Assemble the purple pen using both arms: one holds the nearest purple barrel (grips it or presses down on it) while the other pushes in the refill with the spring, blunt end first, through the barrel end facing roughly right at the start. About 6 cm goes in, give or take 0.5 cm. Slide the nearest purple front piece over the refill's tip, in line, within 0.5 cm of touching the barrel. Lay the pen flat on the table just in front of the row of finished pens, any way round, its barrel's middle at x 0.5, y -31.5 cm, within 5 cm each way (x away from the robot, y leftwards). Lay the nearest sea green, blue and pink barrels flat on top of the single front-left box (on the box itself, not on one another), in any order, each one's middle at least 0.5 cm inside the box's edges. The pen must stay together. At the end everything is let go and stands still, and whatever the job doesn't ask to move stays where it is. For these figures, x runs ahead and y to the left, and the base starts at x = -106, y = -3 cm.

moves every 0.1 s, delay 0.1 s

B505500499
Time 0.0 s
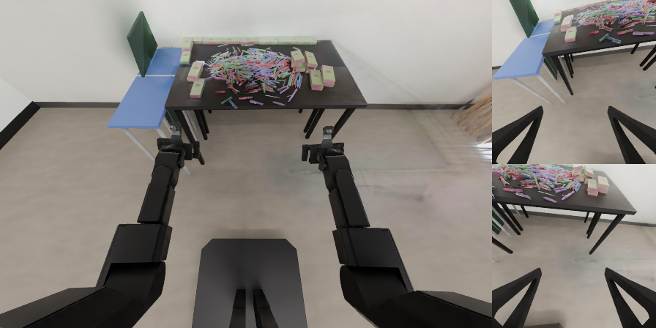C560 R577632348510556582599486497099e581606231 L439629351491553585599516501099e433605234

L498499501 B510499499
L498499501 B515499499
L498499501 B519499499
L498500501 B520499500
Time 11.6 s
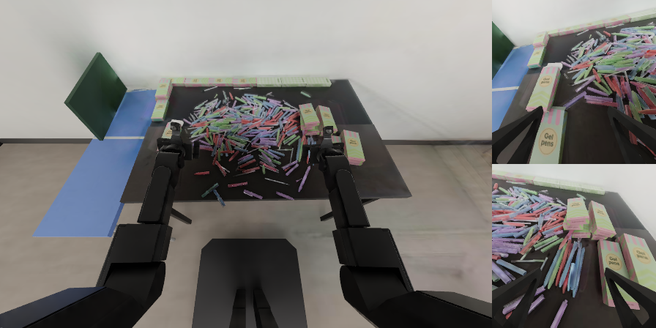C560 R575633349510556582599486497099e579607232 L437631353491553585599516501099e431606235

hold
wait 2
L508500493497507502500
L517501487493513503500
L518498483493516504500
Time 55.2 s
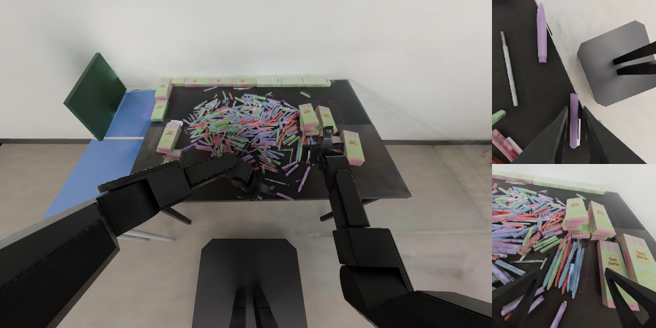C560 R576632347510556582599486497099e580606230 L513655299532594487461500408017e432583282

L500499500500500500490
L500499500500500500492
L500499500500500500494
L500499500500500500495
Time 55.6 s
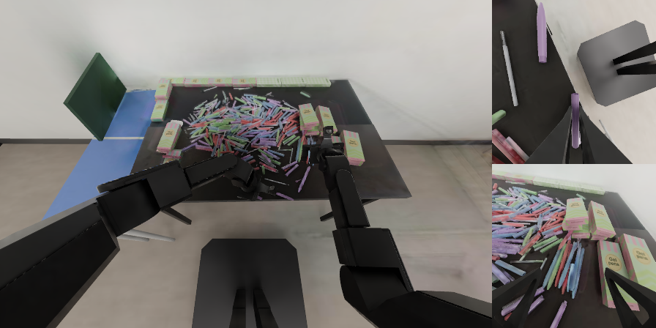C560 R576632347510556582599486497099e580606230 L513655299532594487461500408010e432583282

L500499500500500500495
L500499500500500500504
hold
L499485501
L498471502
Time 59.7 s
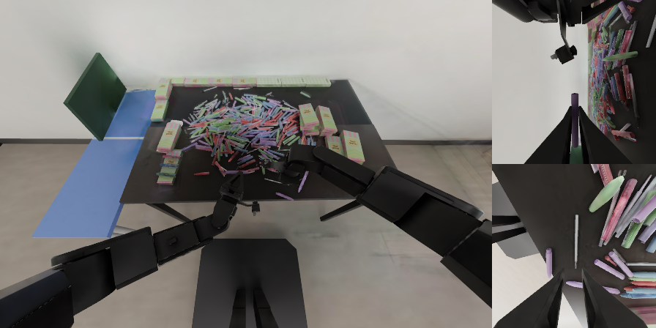C560 R542646313498600500527500596027e605580269 L498625313536492593500600508010e415595247

R505502501
R504501501
R505501501
R504500501
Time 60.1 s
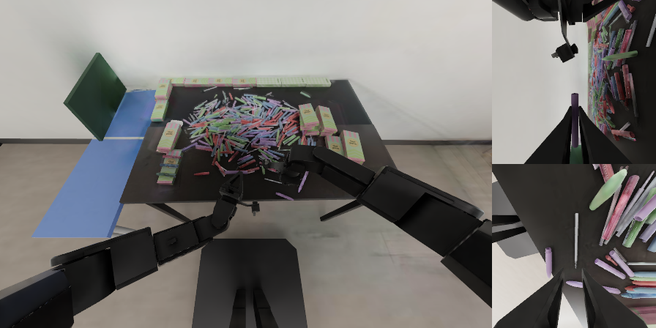C560 R542646313499600500528500596027e606579269 L498625313536492593500600508010e415595247

R504500502
R503500502
R503500502
R502500501
R502500501
R502499501
R502500501
R502499501
R502500501
R502500501
hold
R502499501
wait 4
R499507501
R496513502
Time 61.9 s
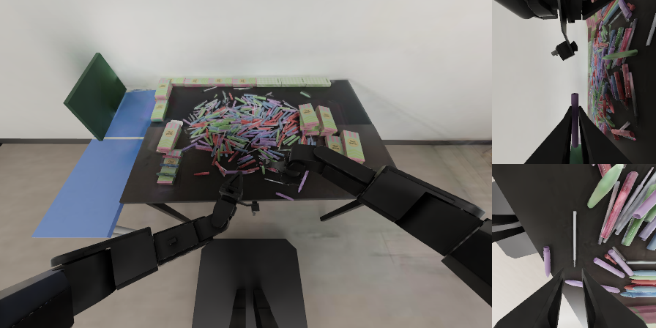C560 R543647313498600500528500596027e605579270 L498625313536492593500600508010e415595247

R495515502
R493510501
R492507500e494498508
R495507500e496496508
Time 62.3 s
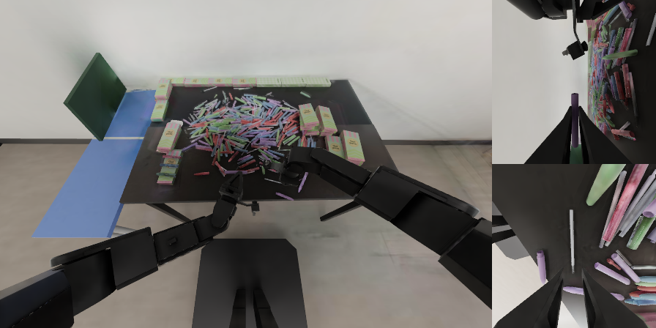C560 R542652314499600500529500596027e604579271 L498625313536492593500600508010e415595247

R498507500
R497508500
R497506499
R496506499
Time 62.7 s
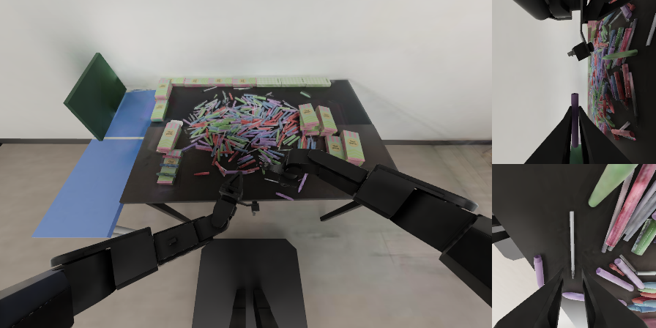C560 R543654314500600499529501596027e603579272 L498625313536492593500600508010e415595247

R494506499
R494505499
R495502498e497499504
R495501498
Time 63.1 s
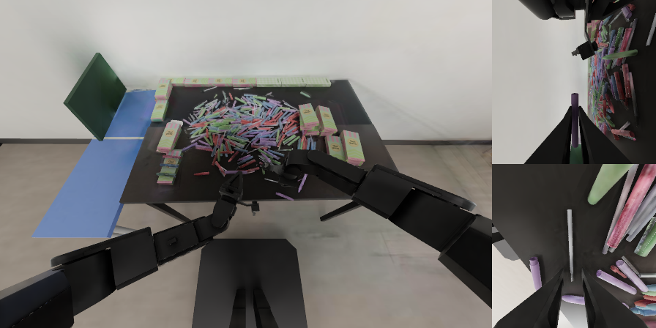C560 R543656314500600500529500596027e603579272 L498625313536492593500600508010e415595247

R495499500
R494499500
R495499500
R496499499
R496499500
R496499499
R496499499
R495499500
R494499499
R496499499
R496499499
R495499500
R495499500
R496499499
R496499500
R495499500
R495499499
R496499500
R496499499
R495499499
R495499500
R495499500
R496499499
R496499500
R495499499
R495499500
R496499499
R496499499
R496499499
R495499499
R495499499
R496499499
R497500500
R497501500
R497501499
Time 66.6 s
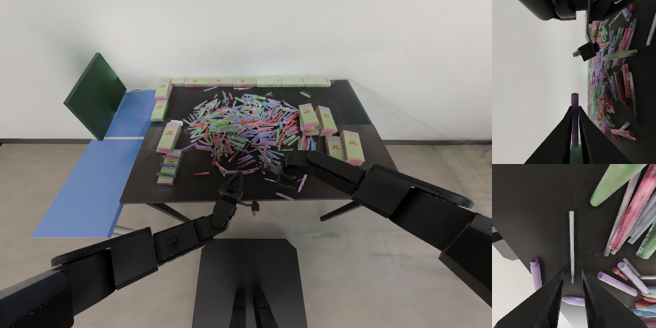C560 R542656314500600500528500596027e603579273 L498625313536492593500600508010e415595247

R498500500
R498500500
R498500500
R498500500
R498500500
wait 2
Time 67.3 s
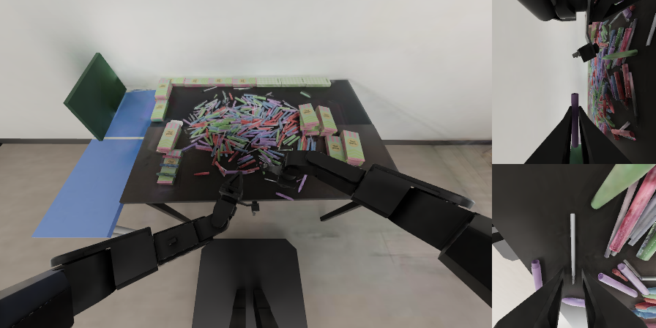C560 R542656314499600500528500596027e603579273 L498625313536492593500600508010e415595247

hold
hold
hold
R500501500
R500502500
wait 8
R500500500
hold
R501500500500500500495
R501500500500500500495
R500500500500500500492
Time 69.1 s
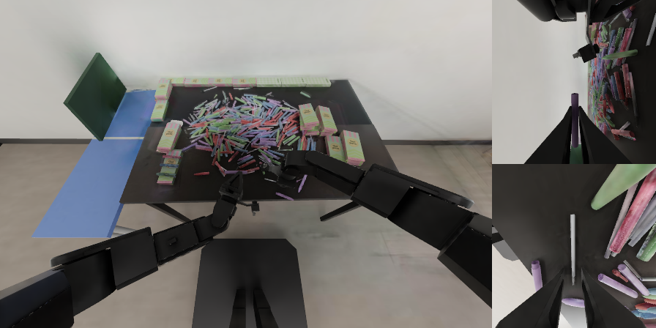C560 R542656314499600500528500596022e602579273 L498625313536492593500600508010e415595247

R500500500500500499492
R501500500500500499492
R500500500500500500493
R501500500500500500494
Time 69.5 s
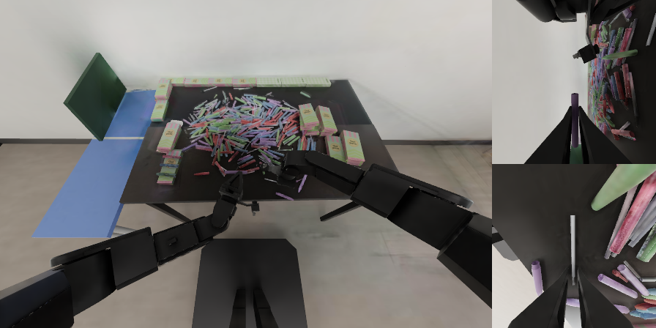C560 R542656314499600500528500596010e602579273 L498625313536492593500600508010e415595247

R501500500500500500495
R501500500500500500495
R501500500500500500495
hold
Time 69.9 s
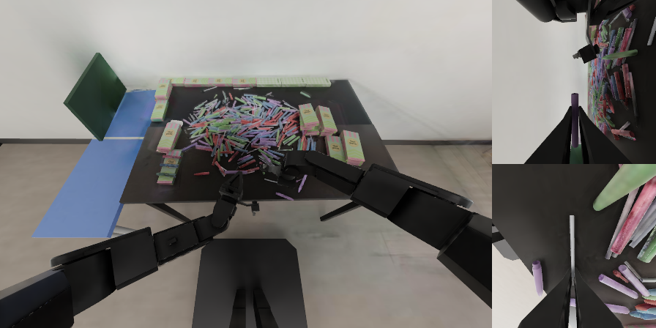C560 R542656314499600500528501596004e602579273 L498625313536492593500600508010e415595247

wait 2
R502500500500501500506
hold
R501488500
R500476500
R491458500501494501500
R486446503503488501500
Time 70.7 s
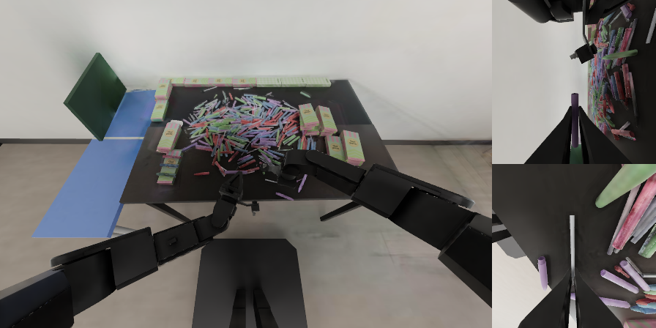C560 R542651312502600497527503596004e603576275 L498625313536492593500600508010e415595247

R480441505504484501500e506471524
R477444501502482501500e502467530
R476455500502483499500
R471466498502488500500
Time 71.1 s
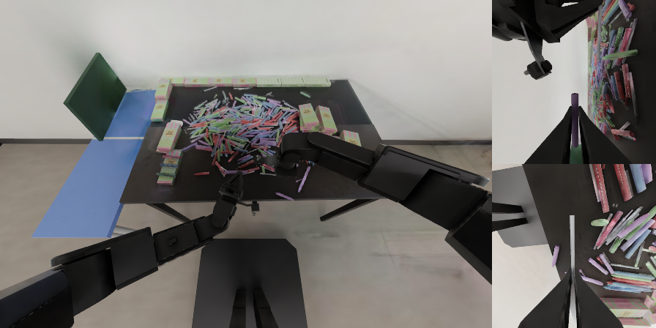C560 R535630315504600500508500600004e603569283 L498625313536492593500600508010e415595247

R473482495500493502500
R477491493500495503500e490484518
R489496497e495478518
R497494501502497498500
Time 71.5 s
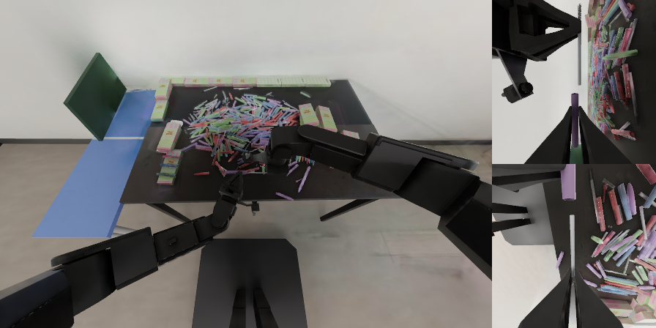C560 R526627313503600500501500600004e599565289 L498625313536492593500600508010e415595247

R494496498
R493498495e496486510
R494498495e497486510
R499495499
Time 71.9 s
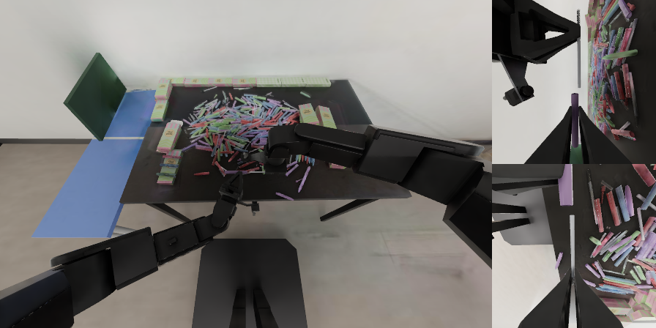C560 R526627314504600500502500600004e598560292 L498625313536492593500600508010e415595247

R497495498
R497497496
R497497496
R498497497
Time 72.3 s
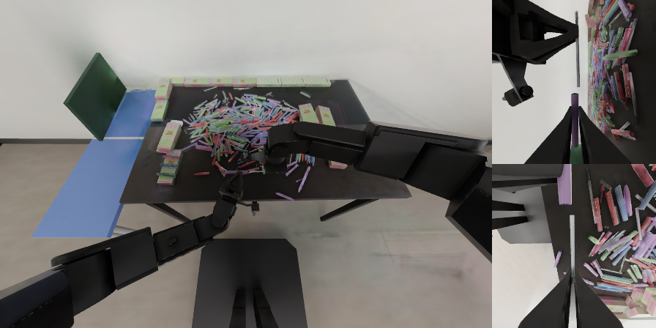C560 R525626314503600500501500600004e597558293 L498625313536492593500600508010e415595247

R499498498
hold
hold
hold
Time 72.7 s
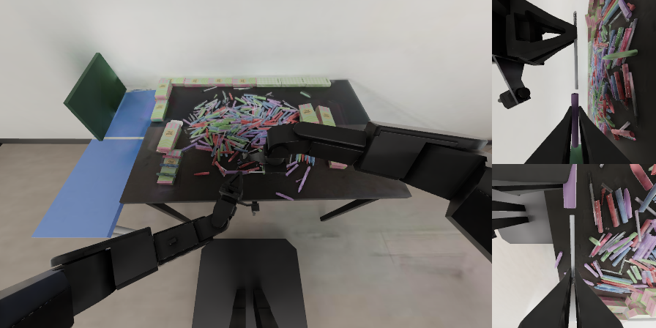C560 R525626313502600500500500600004e597558294 L498625313536492593500600508010e415595247

R498500498499500501500
R496500498499500503500 L500499500
R497500499e499491505
Re499491505
R503499501
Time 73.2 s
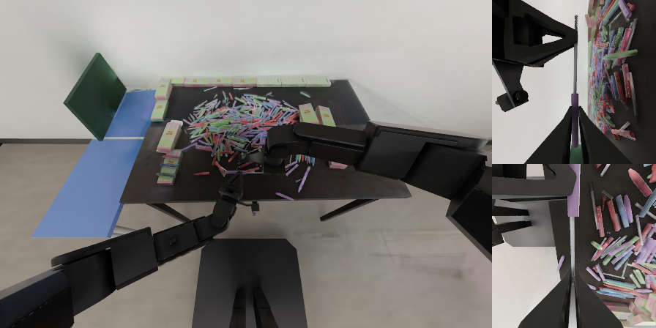C560 R523626312499600499501501600004e597558294 L498625313536492593500600508010e415595247

R502499502
R502499501 L501498501
R502499502 L500498501
R502499502 L500498501
R502499502
R502499502 L500498501
R502499502 L500498501
R502499502
R502499501
R502500501
hold
hold
hold
L500499500501500500500
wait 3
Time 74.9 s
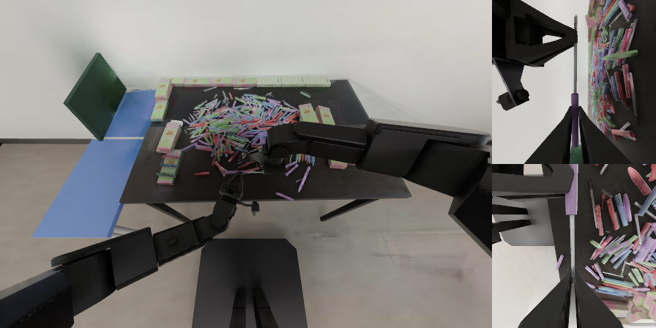C560 R523626313500600499501501600004e597557295 L498625313536492593500600509010e415595247

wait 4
R497499500500500501500
R494499500499500503500
R495499500
R497500500e498494504
R497500500e498494504
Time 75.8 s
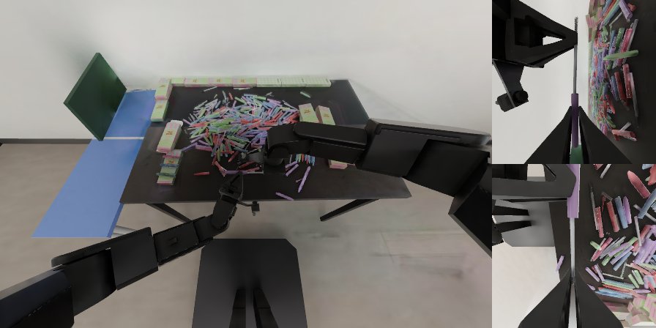C560 R522626312497600499500501600004e597556295 L498625313536491593501600509010e415595247

hold
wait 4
R496500499
R494501499
R493501499
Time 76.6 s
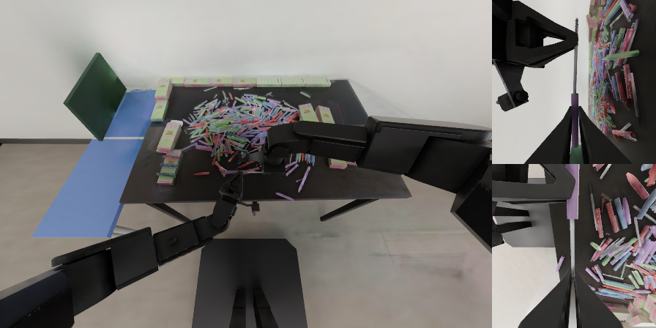C560 R522626312497600499500501600004e596554296 L498625313536491593501600509010e415595247

R491501499e491491509
R491501500e489488511
R495499502
R493500501
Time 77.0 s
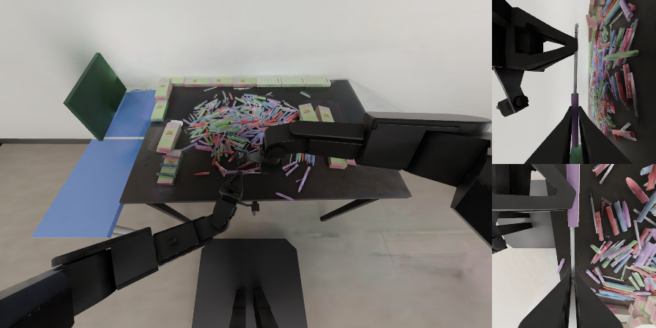C560 R520626312497600499500501600004e594552298 L498625313536491593501600509010e415595247

R492501500
R491501500e489492508
R491500500500500499500e488489510
R493499502
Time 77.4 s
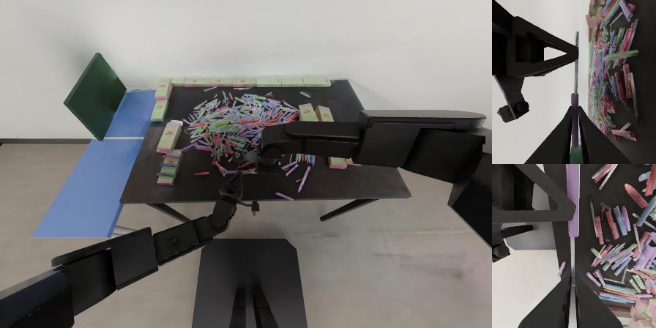C560 R518626312497600498501502600004e592551300 L498625313536491593501600509010e415595247

R492500500
R493501500
R492500500e488492507
R492500500e487490508
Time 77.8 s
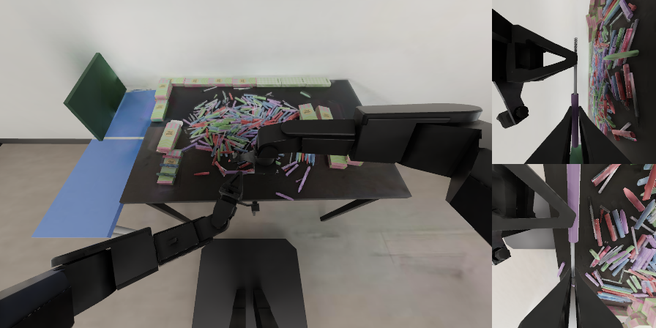C560 R515626312497600498502502600004e589549302 L498625313536492593500600509010e415595247

R492499502501498498500
R491500500
R491500500
R492500500
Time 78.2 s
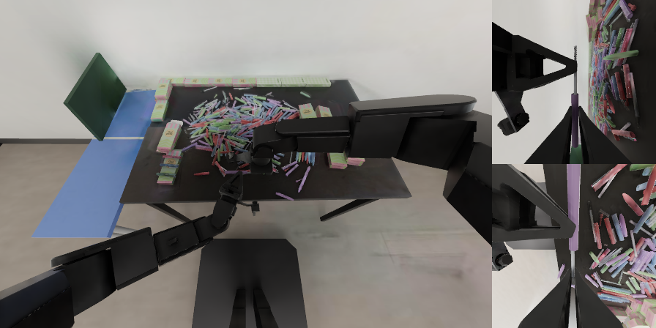C560 R512626312498600499501501600004e585547304 L498625313536491593501600509010e415595247

R492500501500500499500e487492507
R492500501e486490507
R492499502
R491500500
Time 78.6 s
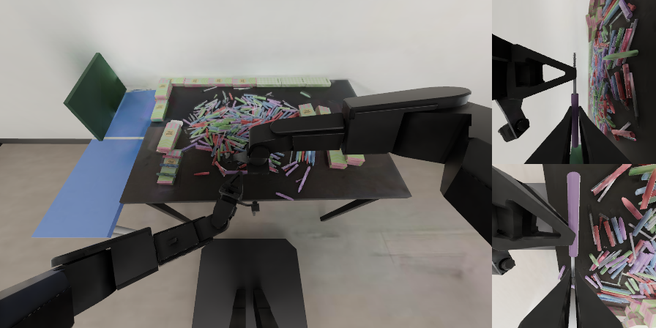C560 R510626312499600499500501600004e582545306 L498625313536491593501600509010e415595247

R492501500
R491501500
R491501500e487495505
R491501500e487494505
